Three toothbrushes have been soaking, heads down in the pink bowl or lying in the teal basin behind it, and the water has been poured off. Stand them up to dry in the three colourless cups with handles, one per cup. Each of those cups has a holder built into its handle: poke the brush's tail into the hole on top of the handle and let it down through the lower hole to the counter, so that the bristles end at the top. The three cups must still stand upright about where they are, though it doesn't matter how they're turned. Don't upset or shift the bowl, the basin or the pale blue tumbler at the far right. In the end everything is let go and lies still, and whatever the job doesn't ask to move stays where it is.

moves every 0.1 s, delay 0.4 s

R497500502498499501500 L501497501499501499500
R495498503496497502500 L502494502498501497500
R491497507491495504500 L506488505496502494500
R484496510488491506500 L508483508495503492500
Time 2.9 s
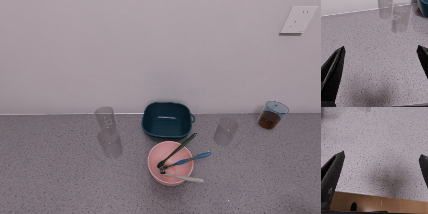C539 R588572259493542591599496510094 L428573259504516599599509494095

R482496513487491506500 L507477513493503490500
R482497513487491505500 L510473517492504488500
R483498514486492505489 L512473520492505488489
R483499515485493505489 L508475521492502490489
R484499520484495505485 L507479522492502490485
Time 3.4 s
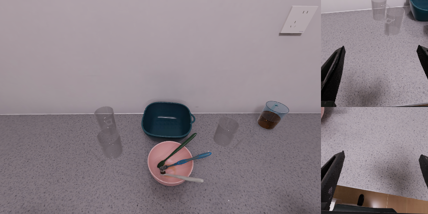C539 R583571262481553583598505519094 L431567262510522597599498490095

R478500521483492507491 L505480523493501490490
R475501523481491507487 L507481526493502490486
R475503524481492506491 L508481528492503490491
R474504524482493505486 L508482531491503490487
R474505523482493505491 L505482533491501489491
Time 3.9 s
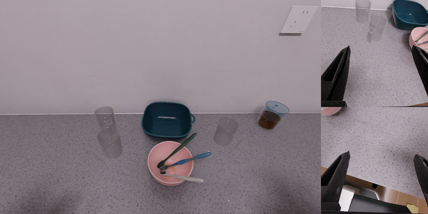C539 R574570269465567565593521529076 L436554271522530593596477485077

R481504516487495504495 L504488525494501492495
R482506517487496504491 L503489526494501493491
R478506517485495504491 L504488530493501491491
R481505517488496503495 L502489528494501492495
R480509516487496503491 L502493528493501492491
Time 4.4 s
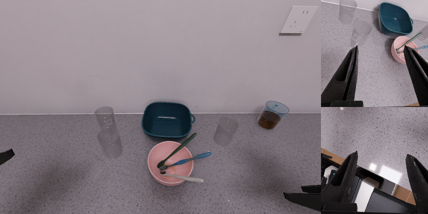C539 R563571280452578540587537531060 L440545285532537587590460484060

R476509516485496504491 L501491531492500491491
R479508516488497503495 L501492529494500493495
R478511515487497503500 L501494530493500493500
R475511515485496504500 L502494533492501491500
R478510514488496503500 L501494530494501492500
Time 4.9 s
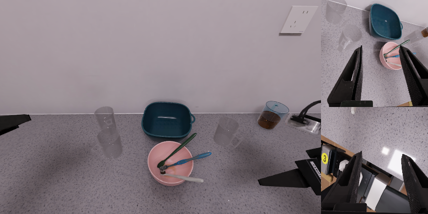C539 R554573286445581519582549528044 L443540298540541582583445487044

R479514512486497501500 L499498529493500492500
R477512511486498502500 L499497528493500492500
R477511512488498502500 L499496529494500493500
R487510507492498501500 L499500518496499496500
R489508505494499501500 L499500514497499497500
